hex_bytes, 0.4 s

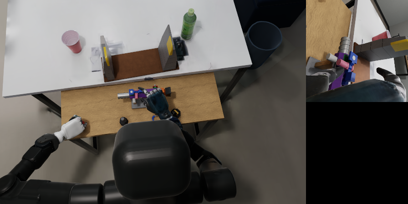R -68 1078 405, -80 43 42, -15 -82 55, 55, tips -19 89 158, -25 162 173, -25 101 110, -42 106 103, -57 111 98. L -392 1234 302, -16 86 48, 96 3 27, 64, tips 7 83 167, 3 156 184, 26 102 112, 42 102 104, 58 110 101. Camera 1219, -1 95 33, 100 1 0

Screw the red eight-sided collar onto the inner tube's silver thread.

5F77257FE84A5109153148008008008008008008008008008008008008008008008008008008008008000FC800800800800800800800800800800800800800800800
